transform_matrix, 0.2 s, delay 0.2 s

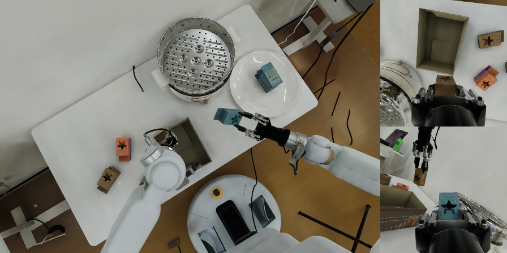R 442 -176 202, 81 58 -8, 53 -67 52, 46. L 517 92 228, 36 -8 -93, -7 99 -11, 46. Camera 406 39 1059, 11 -6 -99, -52 -86 -1
right matrix: -0.248 0.531 0.810 0.442 0.466 -0.668 0.580 -0.176 0.850 0.521 -0.082 0.202; gripper: 0.046
left matrix: -0.930 -0.075 0.360 0.517 -0.111 0.991 -0.080 0.092 -0.350 -0.114 -0.930 0.228; gripper: 0.046

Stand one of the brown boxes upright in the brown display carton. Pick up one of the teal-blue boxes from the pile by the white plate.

right matrix: -0.259 0.528 0.809 0.454 0.453 -0.673 0.585 -0.154 0.853 0.518 -0.065 0.216; gripper: 0.043
left matrix: -0.909 0.051 0.414 0.513 0.047 0.999 -0.019 0.076 -0.414 0.002 -0.910 0.205; gripper: 0.043
